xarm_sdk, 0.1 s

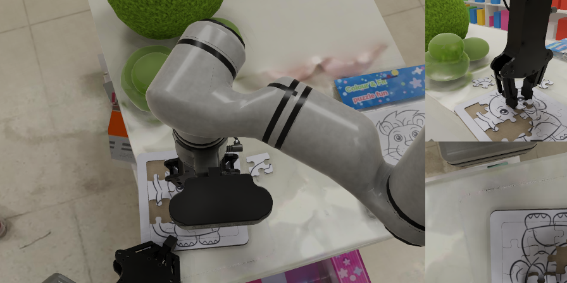R 410 4 19, 7 -1 -100, 20 98 0, 25. L 344 66 13, 61 -65 -45, -73 -69 0, 0. Camera 125 79 839, 37 -12 -92, -30 -95 0
right.set_servo_cartesian([410.1, 3.7, 18.9, -179.9, 3.9, 168.6])
right.set_gripper_position(346)
left.set_servo_cartesian([343.5, 65.9, 13.4, -179.8, -63.5, -46.9])
left.set_gripper_position(0)

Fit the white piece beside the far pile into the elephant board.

right.set_servo_cartesian([409.3, 4.8, 19.1, -179.9, 4.0, 168.8])
right.set_gripper_position(251)
left.set_servo_cartesian([343.6, 65.8, 13.5, -179.6, -63.4, -47.1])
